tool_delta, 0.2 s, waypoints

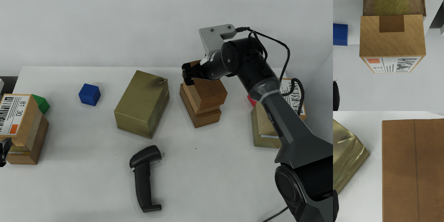R 112 564 495, -20 85 48, 95 4 31, 93. L -400 575 287, 2 60 80, -100 1 2, 93. Camera 779, 2 83 55, 100 -3 0

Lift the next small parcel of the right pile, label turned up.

R496519510496496498501 L501507502498500499501
